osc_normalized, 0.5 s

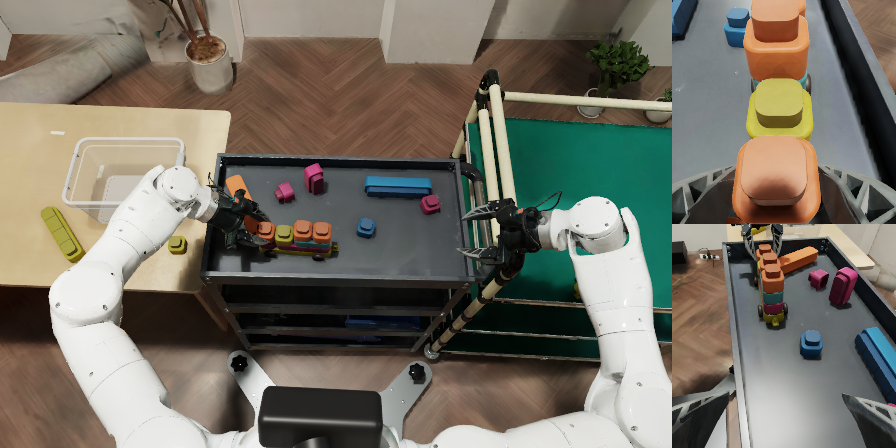R 458 -283 295, 19 77 -61, 98 -21 4, 67. L 507 162 158, -2 -70 -71, -100 3 -1, 42. Camera 8 -3 1199, 45 0 -89, 4 -100 3

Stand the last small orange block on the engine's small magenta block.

[0.000, 0.000, 0.000, 0.000, 0.000, 0.000, -0.83, 0.002, -0.003, -0.040, -0.002, -0.002, 0.001, 1.00]
